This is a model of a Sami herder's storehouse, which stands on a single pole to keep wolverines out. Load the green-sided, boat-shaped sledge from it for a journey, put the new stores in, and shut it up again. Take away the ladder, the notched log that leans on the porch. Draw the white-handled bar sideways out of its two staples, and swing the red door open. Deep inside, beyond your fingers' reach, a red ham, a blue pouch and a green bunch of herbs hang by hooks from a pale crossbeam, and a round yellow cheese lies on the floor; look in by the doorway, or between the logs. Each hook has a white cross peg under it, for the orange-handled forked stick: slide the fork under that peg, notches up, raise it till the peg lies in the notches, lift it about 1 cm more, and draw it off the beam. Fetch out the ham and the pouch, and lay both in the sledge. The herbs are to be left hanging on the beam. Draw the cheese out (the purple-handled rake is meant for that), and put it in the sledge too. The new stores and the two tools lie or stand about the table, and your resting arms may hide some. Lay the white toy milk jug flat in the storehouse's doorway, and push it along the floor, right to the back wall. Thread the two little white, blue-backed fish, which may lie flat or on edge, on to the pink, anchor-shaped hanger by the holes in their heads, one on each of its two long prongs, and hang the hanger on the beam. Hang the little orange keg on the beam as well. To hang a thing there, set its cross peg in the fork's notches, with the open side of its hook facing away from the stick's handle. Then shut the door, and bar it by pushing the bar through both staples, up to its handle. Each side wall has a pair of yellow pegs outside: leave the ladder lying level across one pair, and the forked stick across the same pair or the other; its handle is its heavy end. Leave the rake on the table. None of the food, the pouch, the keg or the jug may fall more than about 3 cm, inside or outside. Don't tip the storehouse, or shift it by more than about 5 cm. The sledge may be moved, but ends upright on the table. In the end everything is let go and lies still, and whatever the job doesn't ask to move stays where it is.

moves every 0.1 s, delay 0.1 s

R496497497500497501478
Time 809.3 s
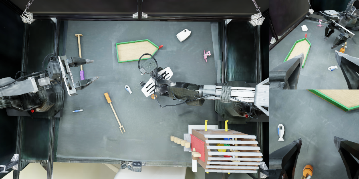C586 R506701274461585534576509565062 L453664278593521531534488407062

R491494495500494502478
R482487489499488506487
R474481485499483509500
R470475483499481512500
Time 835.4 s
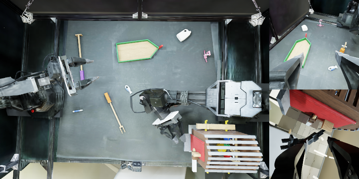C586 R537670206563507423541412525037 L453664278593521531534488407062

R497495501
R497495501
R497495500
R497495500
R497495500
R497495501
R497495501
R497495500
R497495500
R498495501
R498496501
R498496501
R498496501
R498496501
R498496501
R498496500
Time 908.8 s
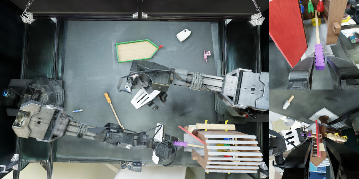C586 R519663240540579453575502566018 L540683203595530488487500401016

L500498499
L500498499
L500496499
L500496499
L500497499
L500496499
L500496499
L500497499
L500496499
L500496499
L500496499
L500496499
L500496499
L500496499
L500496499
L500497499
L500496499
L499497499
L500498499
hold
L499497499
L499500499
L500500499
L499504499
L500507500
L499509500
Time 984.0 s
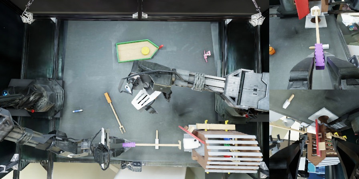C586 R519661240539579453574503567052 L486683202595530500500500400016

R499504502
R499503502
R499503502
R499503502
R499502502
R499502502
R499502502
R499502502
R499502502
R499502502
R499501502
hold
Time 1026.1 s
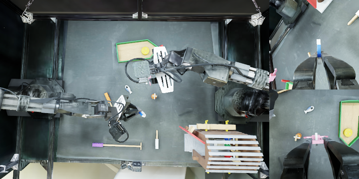C586 R507662271458590491483502598020 L498680238585552491457559432006

L502497502
L501498503
L502497502
L502497502
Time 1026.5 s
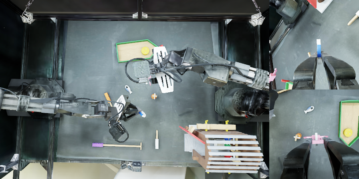C586 R507662271458590491483502598020 L498680238585552491457559432006

L501498502
L501499502
L502498502
L505495505495494496494
L509492508489490493494
L511491510485487491494
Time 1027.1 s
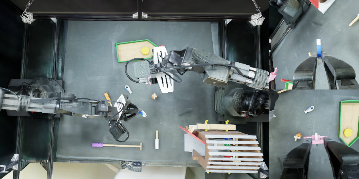C586 R507662271458590491483502598020 L498679238586551492459558430006

L510492511485487491495
L509494512485487491495
L507496513485487491495
L506498514485488491495
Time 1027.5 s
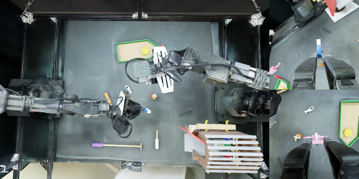C586 R507662271458590491483502598020 L503676241592538498480545413006

L505499514485488491495
L504500515485488492495
L503500515484488491495
L502501515484489491495
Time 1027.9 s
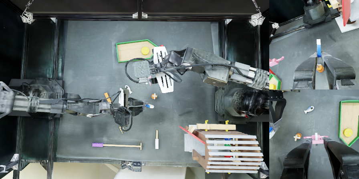C586 R507662271458590491483502598020 L505675244596528506498527404006

L502503514484490491495
L501504516486490491495
L500505517487491492495
L499504513492494495495
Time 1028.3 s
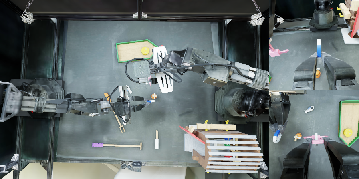C586 R507662271458590491483502598020 L507676248597519513512506401006

L497503512497497498494
L496502511
L496502511
L496501512500499499494
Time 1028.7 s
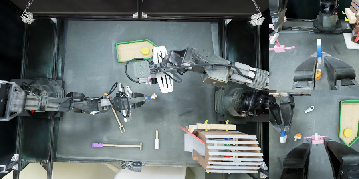C586 R507662271458590491483502598020 L507676251597517516516500401006

L496501511
L496501510
L496502507
L497502504
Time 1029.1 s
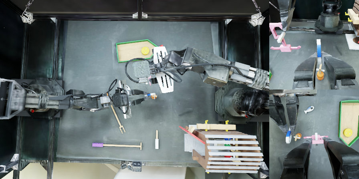C586 R507662271458590491483502598020 L507676254597516517517498402006

L497501503
L497502502
L497502502
L497501502
L497502502
L497502502
L497502502
L497501502
L497502502
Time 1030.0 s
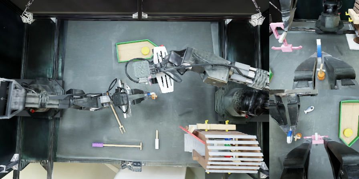C586 R507662271458590491483502598020 L507676254597516517517499401006

L497501502
L498500502
L498500501
L498500502
L498500502
L498500502
L498500502
L498499501
L499499502
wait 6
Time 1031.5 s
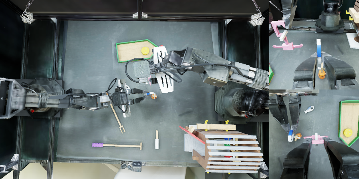C586 R507662271458590491483502598020 L506677255597516517517499401006

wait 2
L500499502
L500499504
L500499507500500501494
L499499509
L499499508
L499497507500500501494
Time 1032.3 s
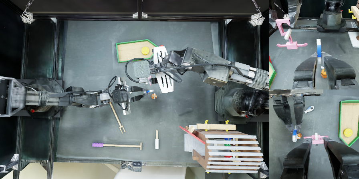C586 R507662271458590491483502598020 L506678258597517517518500402006

L499497507
L500497508
L500496507
L500496503
